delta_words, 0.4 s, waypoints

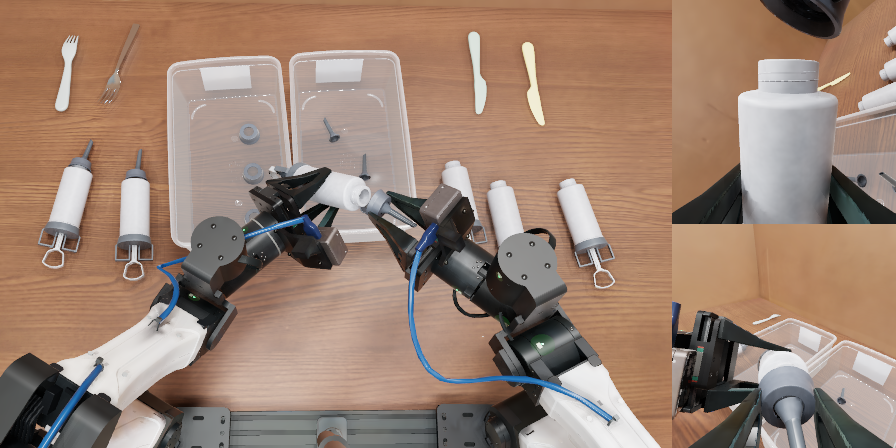R 87 641 235, -75 15 64, 65 -2 76, 32. L 19 689 282, 74 7 67, 38 78 -50, 43. Camera 892, 4 95 32, 100 -4 0

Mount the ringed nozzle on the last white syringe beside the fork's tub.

R right 0 tipaway 0 close 6 L left 5 up 17 away 4 tipaway 3 ccw 2 tipright 1 close 7
